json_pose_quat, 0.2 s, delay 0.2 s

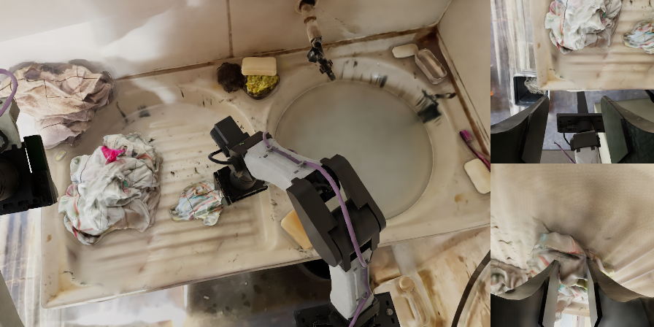R 323 -24 -3, 8 15 -99, -96 -24 -12, 28. L 269 271 316, 49 -1 -87, -1 -100 1, 57. Camera -10 -13 946, 39 -7 -92, -19 -98 0
{"right": {"position": [0.323, -0.024, -0.003], "rotation": [0.085, -0.786, 0.612, 0.013], "gripper": 0.028}, "left": {"position": [0.269, 0.271, 0.316], "rotation": [0.004, 0.968, -0.002, 0.251], "gripper": 0.057}}

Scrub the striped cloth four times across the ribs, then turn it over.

{"right": {"position": [0.277, -0.033, -0.008], "rotation": [0.039, -0.801, 0.596, 0.035], "gripper": 0.018}, "left": {"gripper": 0.058}}
